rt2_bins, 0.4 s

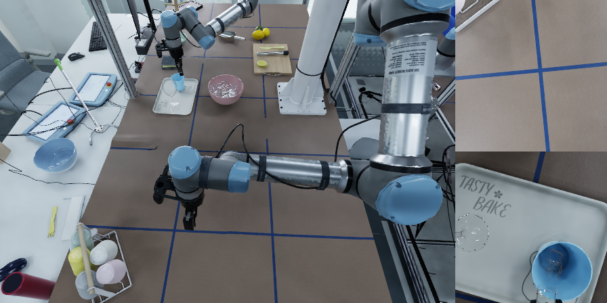R 684 -52 135, -3 -1 -100, 23 -97 0, 22. L 494 806 232, 3 1 -100, -8 -100 -1, 88. Camera 366 1113 1017, 3 -58 -82, -100 -4 -1

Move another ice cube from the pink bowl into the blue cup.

0 128 128 128 129 128 128 254 128 128 128 128 128 128 0
